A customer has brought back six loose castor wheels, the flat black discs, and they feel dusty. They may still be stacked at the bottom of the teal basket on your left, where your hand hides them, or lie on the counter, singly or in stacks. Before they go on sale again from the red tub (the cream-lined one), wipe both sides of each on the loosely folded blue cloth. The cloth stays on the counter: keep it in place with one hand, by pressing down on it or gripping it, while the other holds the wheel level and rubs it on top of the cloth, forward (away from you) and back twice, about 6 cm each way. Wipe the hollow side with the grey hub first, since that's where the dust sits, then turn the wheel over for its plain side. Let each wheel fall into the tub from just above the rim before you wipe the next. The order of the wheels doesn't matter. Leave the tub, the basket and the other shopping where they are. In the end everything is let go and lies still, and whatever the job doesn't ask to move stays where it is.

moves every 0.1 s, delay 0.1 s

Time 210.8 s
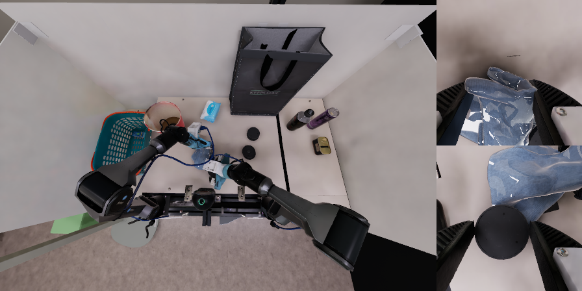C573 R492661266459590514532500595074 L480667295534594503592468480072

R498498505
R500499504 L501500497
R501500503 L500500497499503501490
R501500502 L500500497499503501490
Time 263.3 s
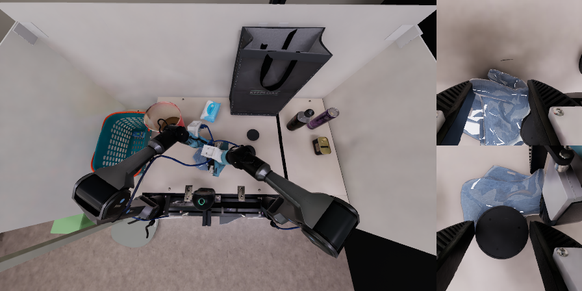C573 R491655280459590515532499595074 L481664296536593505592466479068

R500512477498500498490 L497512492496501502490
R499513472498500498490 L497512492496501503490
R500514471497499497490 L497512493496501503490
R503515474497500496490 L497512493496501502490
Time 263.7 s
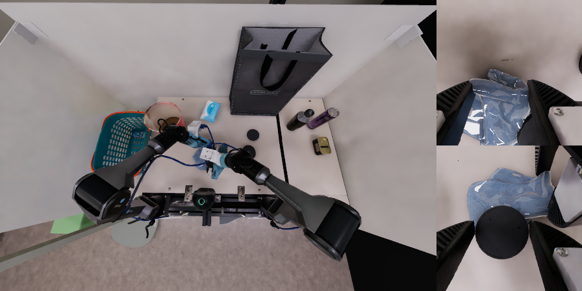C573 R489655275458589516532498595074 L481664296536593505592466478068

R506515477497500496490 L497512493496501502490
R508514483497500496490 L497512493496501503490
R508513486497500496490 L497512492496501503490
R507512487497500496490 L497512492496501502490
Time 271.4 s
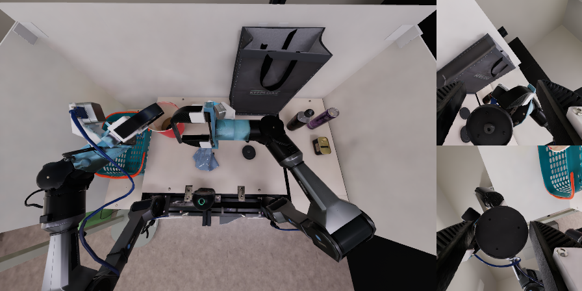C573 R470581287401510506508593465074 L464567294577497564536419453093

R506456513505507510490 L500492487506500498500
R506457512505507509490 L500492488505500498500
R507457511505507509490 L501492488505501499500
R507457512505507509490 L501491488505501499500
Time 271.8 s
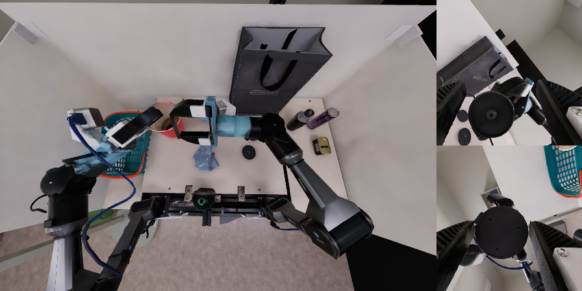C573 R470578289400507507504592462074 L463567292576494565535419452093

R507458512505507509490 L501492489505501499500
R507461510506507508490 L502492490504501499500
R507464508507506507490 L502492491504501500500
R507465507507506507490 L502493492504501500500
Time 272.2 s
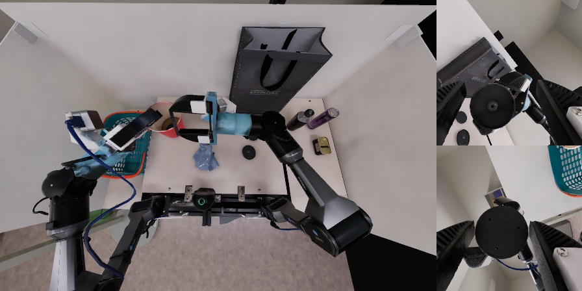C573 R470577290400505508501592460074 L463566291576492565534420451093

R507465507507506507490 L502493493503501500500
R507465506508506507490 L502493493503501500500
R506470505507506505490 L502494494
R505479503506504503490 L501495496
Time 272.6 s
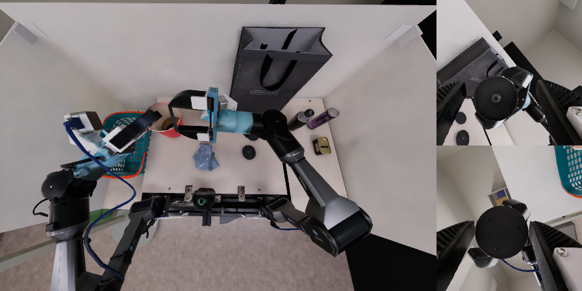C573 R471571292401500511496593464074 L463565290576491564533421449093

R503488500503502502490 L501497498
R502495500 L500498499
R501500500
hold
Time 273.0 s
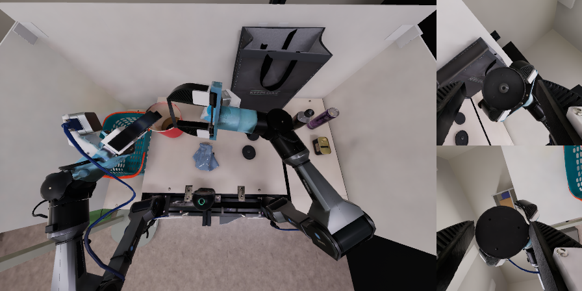C573 R472568292401498513494594466074 L463565290576490564533421448093

hold
hold
R499502500
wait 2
R499502500500499500490 L506501502
R499502499500498500490 L510502504501500501500
R499502499500497500490 L510502505
R499502499 L507503508
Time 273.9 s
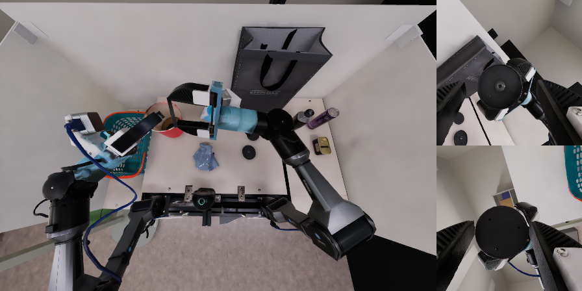C573 R472568292401498513494594467074 L466565289577490563533423446093

R499502500 L507504509
R499501501 L507505509
R498501501 L505505508
L505506507
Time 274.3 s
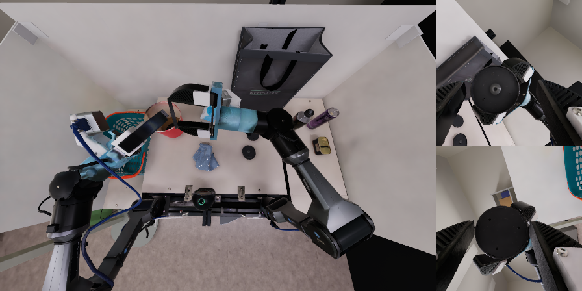C573 R472568292401498511494594466074 L469564289577488563533424445093

L505507508
L505508508
L503508508
L502508507497499500500
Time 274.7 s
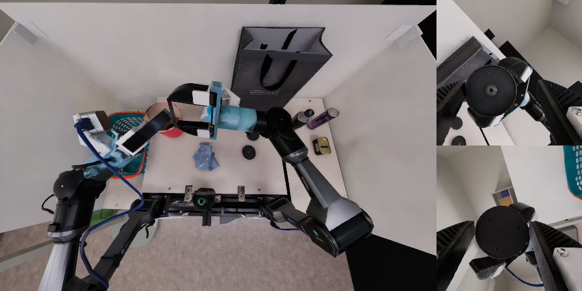C573 R472568292401498511494594467074 L470563290577488563534424444093

L501509507497499500500
L501508506
L501508506
L501508506
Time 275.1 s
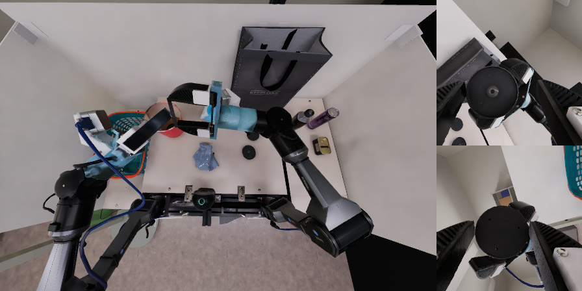C573 R472568292401498511494594467074 L470564290576488564534424445093

L501508505
L501506503
L500503501
hold
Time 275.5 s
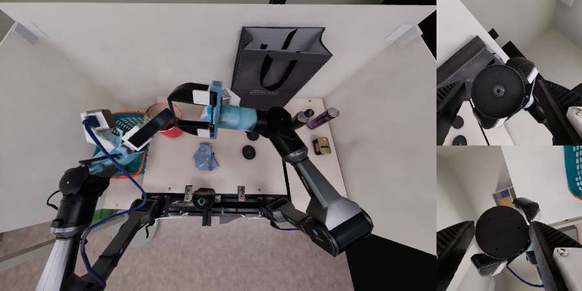C573 R472568292401498511494594467074 L471566292576490564534422447093

hold
hold
hold
L500499499500500500462
L500499500500500500462
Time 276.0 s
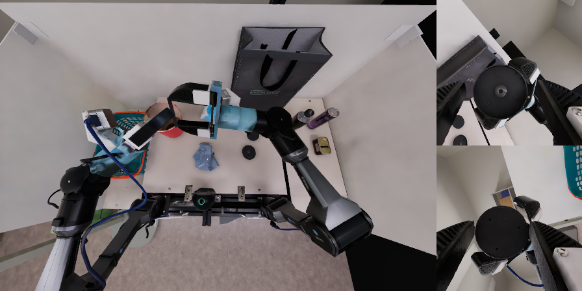C573 R472568292401498511494594467074 L471566292576490564534422448081

L500499500500500500475
L500499499500500500485
L500499499500500500485
L500499499500500500485
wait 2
R500500500500500500514
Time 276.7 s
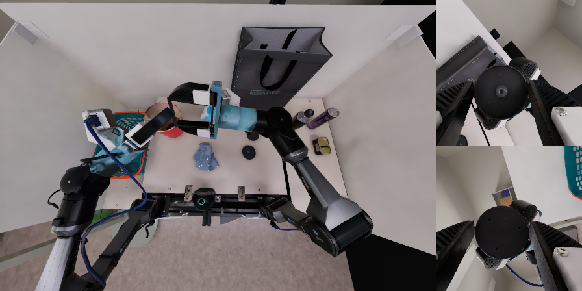C573 R472568292401498511494594467074 L471566293576490565534422448071

R500500500500500500514
R500500500500500500511
hold
hold
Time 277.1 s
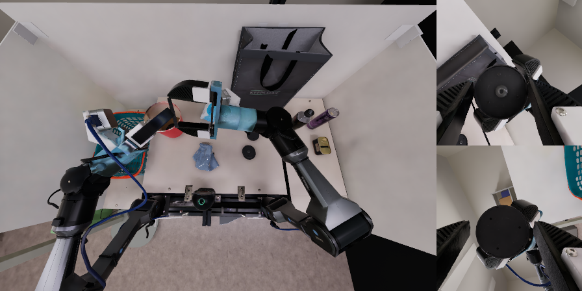C573 R472568292401498511494594466086 L471567293576491565534422448071

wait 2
R504501501 L497498498
R507501502 L493497498
R510502502 L489497496
R513503504 L487496494
R511503504 L487496492
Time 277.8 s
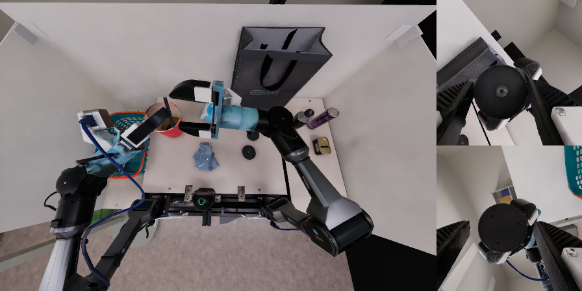C573 R473568292401498510494594466086 L467566292575490566535422448071

R508503503 L486495491
R505510504503501498460 L495506493500503504490
R504517507506502497460 L503516495500504508490
R503526511510503495460 L511529498500505514490
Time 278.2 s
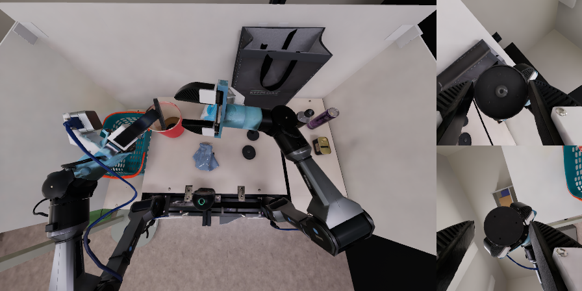C573 R475570293401498510495595469054 L464566291576492565537423448071

R502532515512503494475 L515539501500506518490
R502526513508503495487 L512532501499505513490
R502529515508503495500 L511536502499505514490
R503533516509503494500 L512541503498505515490
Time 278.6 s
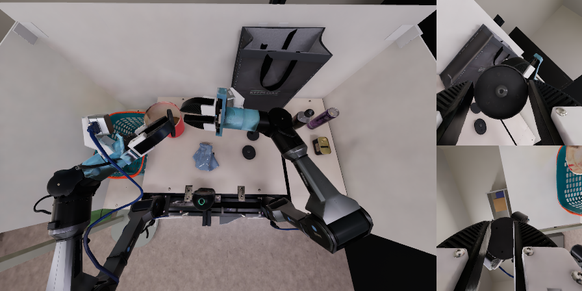C573 R475576295401502512499598480029 L468575288580504560545431443071

R503532516508503494500 L511538503498505514490
R504537516509502492500 L509542504498505516490
R505541515510502491500 L509545503499506517490
R505537513509502492500 L507540503499505515490
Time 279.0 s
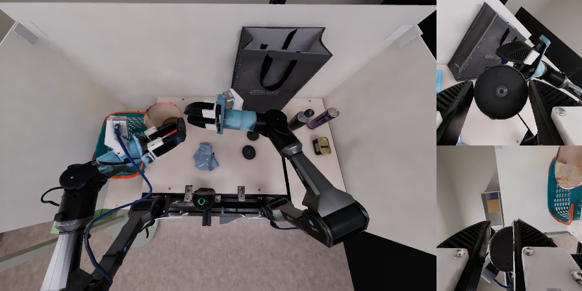C573 R476585299401506514505600491029 L472587288582518554553440440071

R504542510510501491500 L507543502499507516490
R504546509511501489500 L507544501500508517490
R504540508509501490500 L506538501500507515490
R504543508510500489500 L506541499500508515490
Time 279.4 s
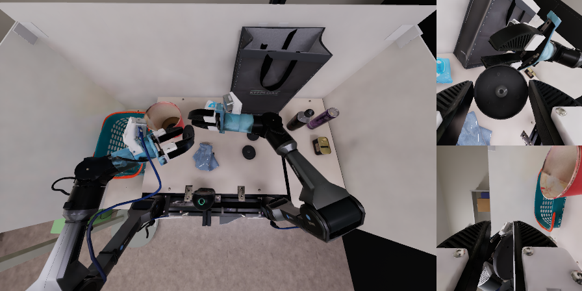C573 R476595301402512514513599503029 L474600288582533547557450435071

R505547508511499489500 L506544497500509517490
R505541507509500490500 L505538498500507514490
R506544506509499489500 L504540495500509515490
R506547505510499489500 L504544494501510516490
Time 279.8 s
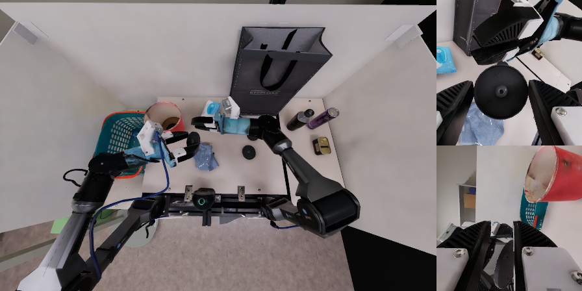C573 R477605302403519514521597514029 L476611286580545540558461429071

R505540504509499490500 L503536494501509513490
R507544503509498490500 L502538492501510514490
R508547502511497489500 L501541490501512516490
R507539502508497491500 L501534492501509513490
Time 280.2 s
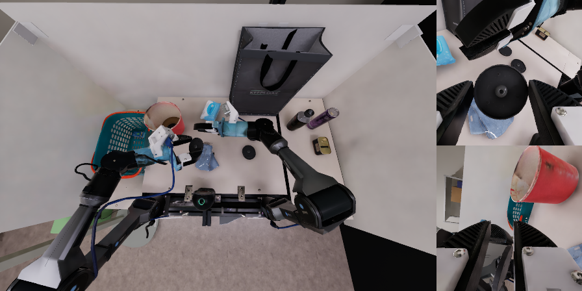C573 R478616302404526513529592525029 L476622283576556532554472421071

R509542501509497490500 L499536491501510514490
R510545499511496489500 L499539489502512515490
R509538499509497491500 L499532491501510512490
R510541498509496490500 L497534489501512513490
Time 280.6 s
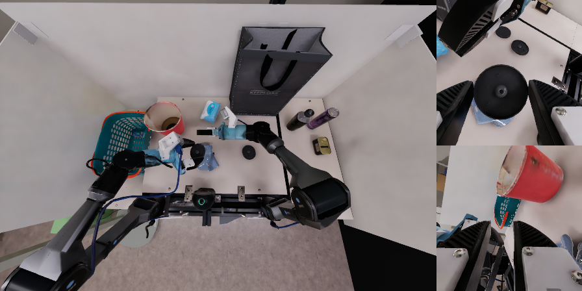C573 R480626301406532512535586537029 L476632280571566524547482413071

R512544497510495489500 L496537488502514514490
R515549496512494488500 L496541486503516516490
R515549495511493489500 L495540486503516516490
R513538496508495491500 L495530489502511512490
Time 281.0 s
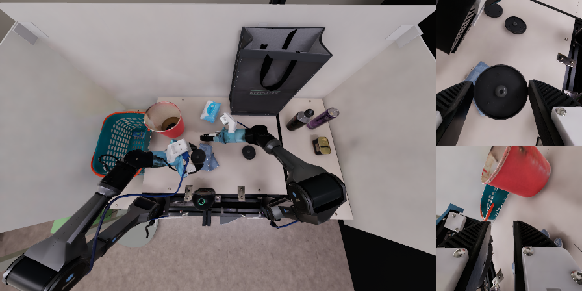C573 R482637300409540510539578549029 L475642276564575516534492406071

R512532496507496493500 L495525492501509510490
R511528496506496494500 L496522493501508508490
R510527496505496494500 L496520493501508507490
R510525497504497495500 L496519494500507507490
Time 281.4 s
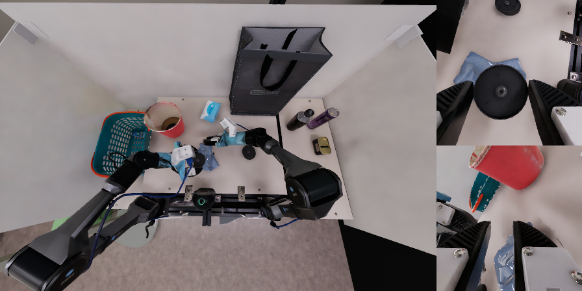C573 R484644299410543509540572557029 L474648274558580513525497403071

R508520497503498496500 L496515495500505505490
R508518497502499496500 L497513496499504504490
R508517497502499496500 L497512496500504504490
R508517497502499496500 L497513495500504504490
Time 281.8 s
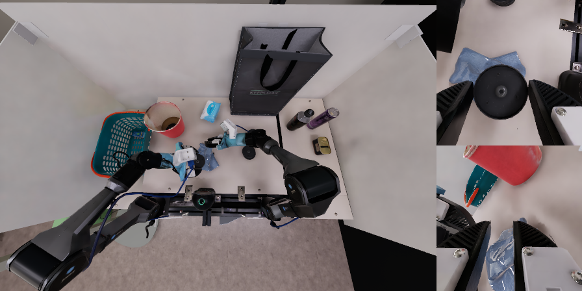C573 R485647298411545509540568561029 L473650273556582511520499402071

R508518497502499497500 L497513495500504505490
R508518497501499497500 L496514495499504505490
R507515498 L497512496499502504490
R506511499 L497509497
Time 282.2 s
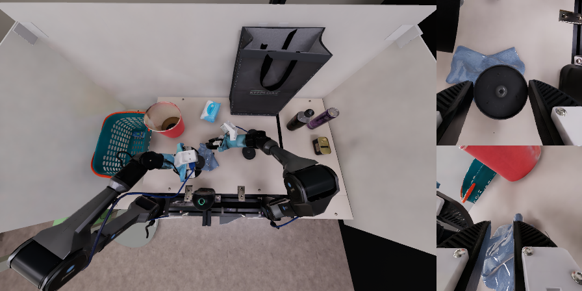C573 R487650298412546508540566563029 L472652273553584510516501401071

R505509499 L498507498
R504508499 L498507498
R503507499 L498507498
R502505499 L498506498
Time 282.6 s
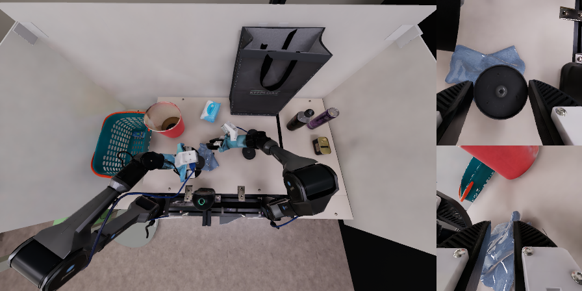C573 R487652298412547508541566563029 L472652273553585510515502401071

R502503499 L498505498
R501501500 L499504498
L499502499
hold
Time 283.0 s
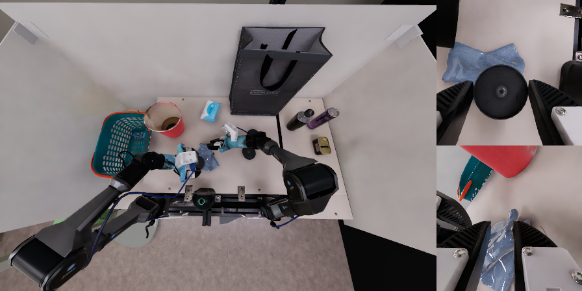C573 R488652298412547509542566562029 L472654272552585509515501401071

hold
hold
R501505501 L502505500499500500490
R502511501 L504511500498500501490
R502514501 L504515500
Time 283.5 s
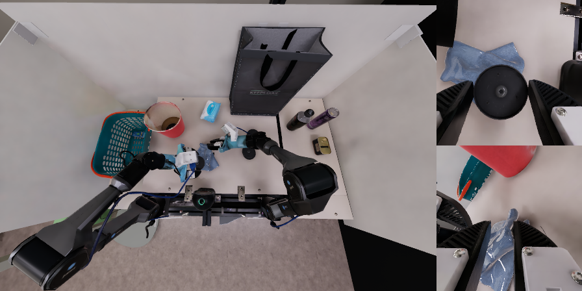C573 R488654298413548508542566563029 L472655272551586508515500401071

R501514501501500500500 L505515500
R500509501 L504509501
R500507501 L503508501
R500506501 L503508500
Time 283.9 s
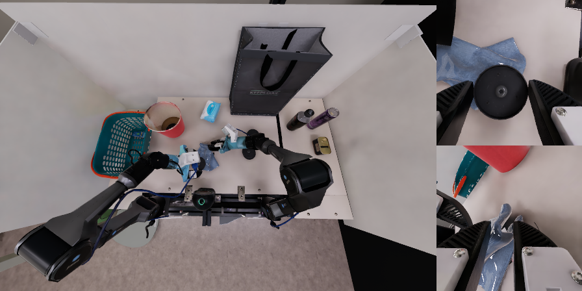C573 R489658298413548508542565563029 L472660272550586507516499401071

R500505501 L502507500
R501506500 L502505500
R502508499 L502503500
R503510498 L502504499
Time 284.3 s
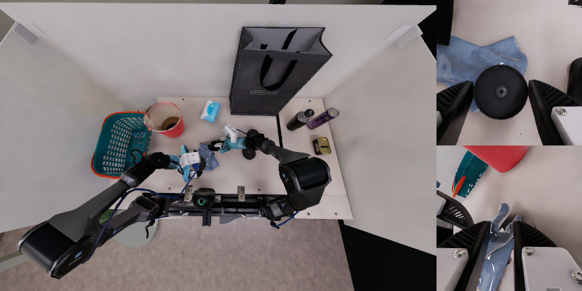C573 R488659298412547509541565564029 L473662272550586507515500401071

R504511498 L502503499
R504512498 L501503499
R504513498 L501504499
R504513498 L501504499
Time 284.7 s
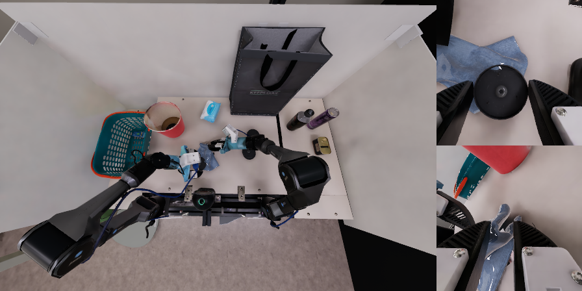C573 R489659298411545509540565564029 L473662272551586508515500401071

R504513498 L501504499
R504513498498500497500 L500504499
R504513498498500497500 L500503499
R504512498499500497500 L500503499
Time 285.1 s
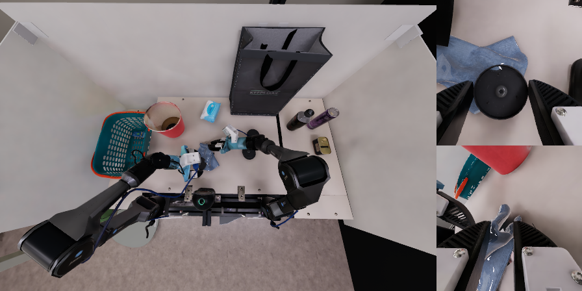C573 R489659298411544509539566564029 L473662272551586508515500401071

R504511498499500497500 L500503499
R504510498499500497500 L500503499
R504511498499500497500 L500503499
R503511498499500497500 L499503499
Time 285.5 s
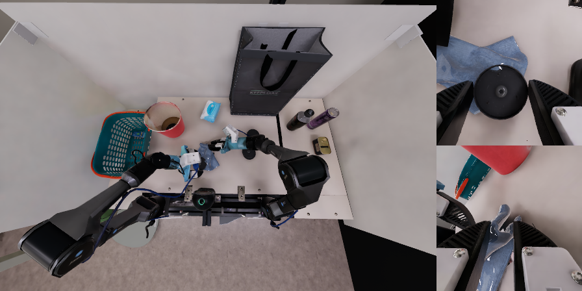C573 R489659298411544509539566564029 L473662272551585508515500401071

R503509498 L499503499
R503509498 L499502499
R503509498 L499502499
R503509498 L499502499
R503509498 L499502499
R503509498 L499502499
R503509498 L499502499
R503509498 L499502499
R503509498 L499502499
R503509498 L499502499
R503509498 L501500508
R503509498 L502499517
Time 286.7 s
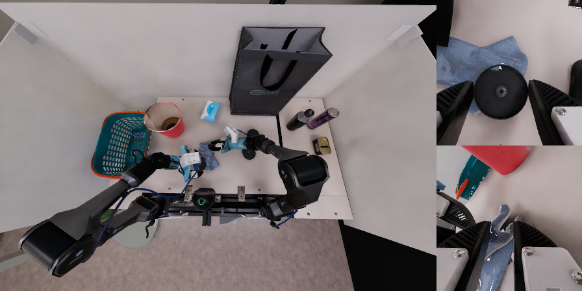C573 R489659298411544509539567564029 L474662273552585508515500401071

R502509498 L502498531
R501509497 L501497543
R500509495500499497500 L499498539503498501490
R499509493500498497500 L497497540505496502490
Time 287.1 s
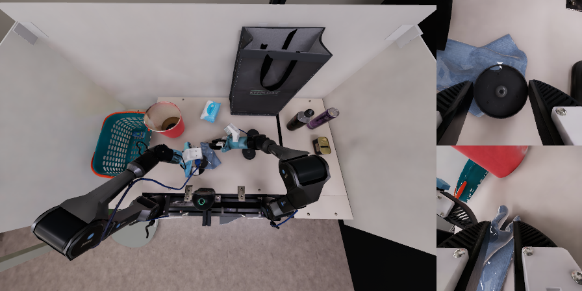C573 R490659300411544512541567562029 L476663277552585499510493401072

R499509491499497497500 L497496541506495502490
R499509491499497497500 L497496526506495501490
R499509491499497497500 L497497511506494500490
R499509491499497497500 L498497491505495500490
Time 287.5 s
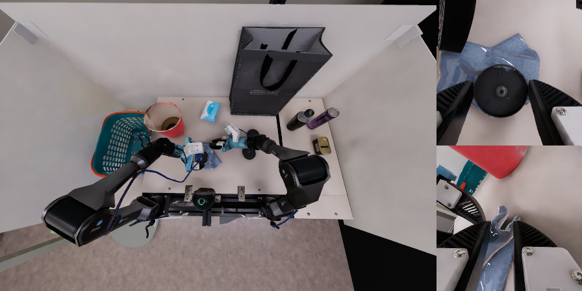C573 R490659301411544512541566563029 L475663281551586501511495401072

R499509491499497497500 L499497476504496500490
R499508491499497497500 L500497477502498500490
R499508491499497497500 L502497475
R499508491499498497500 L503498473
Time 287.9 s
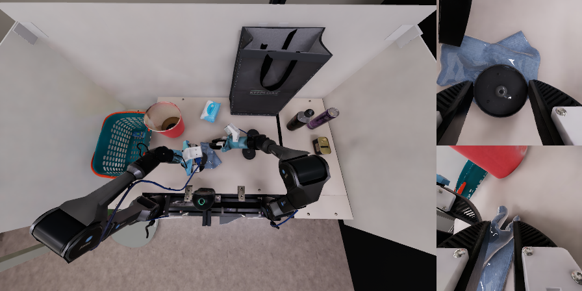C573 R490659300411544512541566563029 L475664278550586510518501402072

R499508491499498497500 L503497487
R499508492499498497500 L502495502498503500490
R499508493499498497500 L502495518498503500490
R499508493499498497500 L502494532
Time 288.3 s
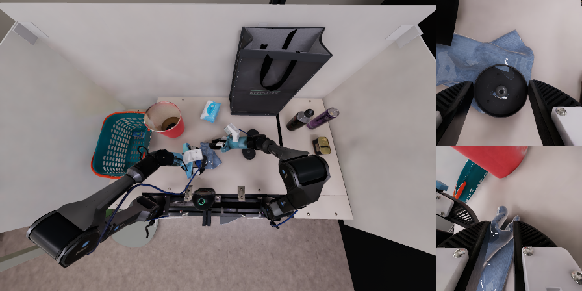C573 R490659300411544512541566563029 L475664276550587506516498401072

R499508492499498497500 L502494529
R499508492499498497500 L501494532504499499490
R499508492499497498500 L499493537506496499490
R499508492499497498500 L499494525507496499490
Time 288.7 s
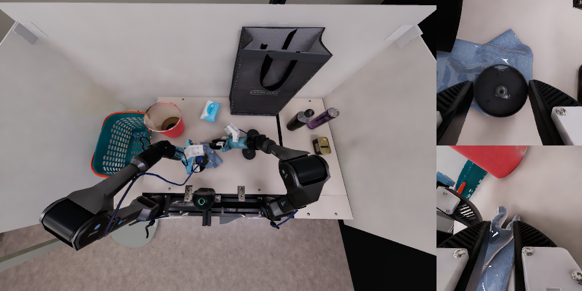C573 R490659300411544512541566563029 L476664279550586499510493401072

R499508491499497498500 L500495511507495500490
R499508492499498497500 L501496499506495500490
R499508492499498497500 L501495492505496500490
R499508492499497497500 L501495487503497499490
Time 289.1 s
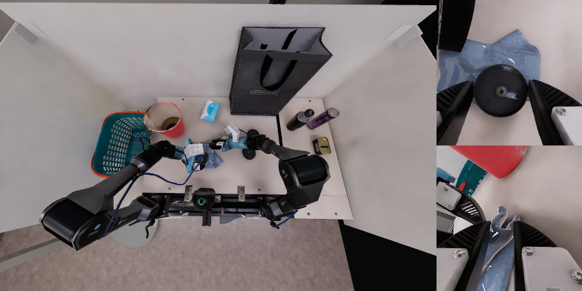C573 R490659300411544512541566563029 L476664281550587506514498401072

R499508491499497498500 L502496484
R499508491499498498500 L502496483
R499508491499497498500 L503496482
R499508492499497497500 L504496481
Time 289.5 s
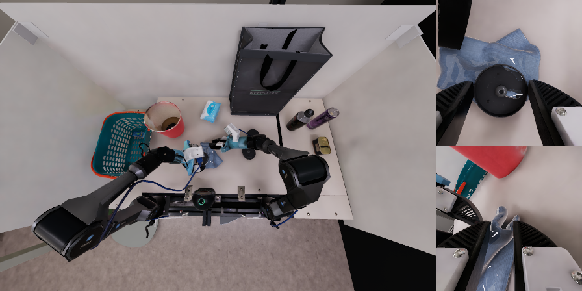C573 R490659300411544512541566563029 L475664279549586511517502402072

R499507493499498498500 L504496480498502499490
R500508493499498497500 L504497480498502499490
R500508493499498497500 L504497479497503499490
R500508493499498497500 L503497482497503499490
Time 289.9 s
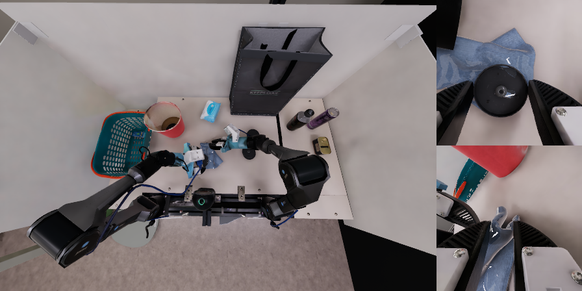C573 R490659300411544511541566563029 L476664276549586512518503402071

R500508493499498497500 L503497485497503499490
R500508493499498497500 L502497486497503499490
R500508493499498497500 L502497487497502499490
R500508494499498497500 L502496488497502499490
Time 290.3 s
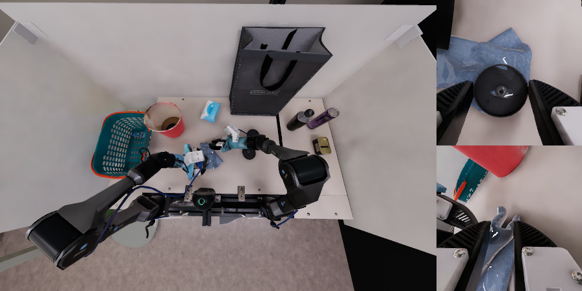C573 R490659300411544511541566563029 L476664275549586511517503402071

R500508494499498497500 L502496488497502499490
R500508494499498498500 L502497490498502499490
R500508494499498497500 L502497494
R500507493499498497500 L501498498
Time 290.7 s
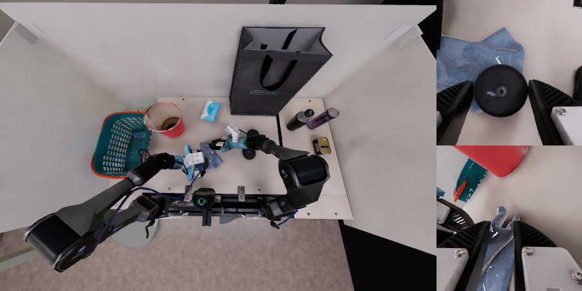C573 R490659300411544511541566563029 L476664272550586508515500401071

R500508494499498498500 L501498501
R500508494499498497500 L501498503
R500508493499498497500 L501498504
R500508494499498497500 L501498504
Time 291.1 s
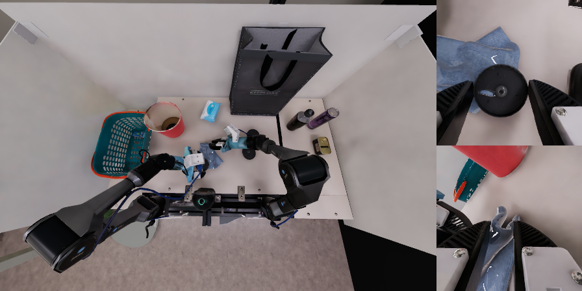C573 R490659300411544511541567563029 L476664271550586507515499401071

R500508494499498497500 L500498504
R500508494499498497500 L500498504
R500508494499498497500 L500498504
R500508494499498497500 L500498503
R500508494500498497500 L500498503
R500508494500498497500 L504495502502499504490
R500508494500498497500 L507493501503499508490
R500508494499498497500 L510496500503499509490
R500508494499498497500 L510500501504499509490
R500508494500498498500 L507503502503499506490
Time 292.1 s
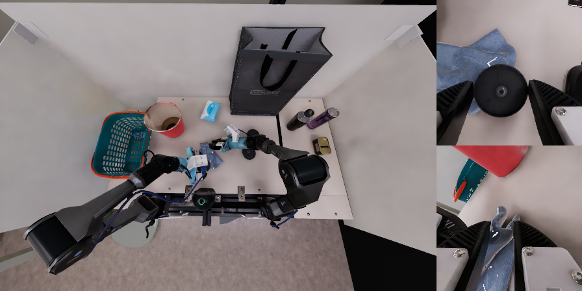C573 R490659300411544511541567563029 L479663270543590508515502401071

R500507494500498498500 L504506504502499504490
R500508494500498497500 L500504515
R500508494499498497500 L498501524
R500508494499498497500 L496500537
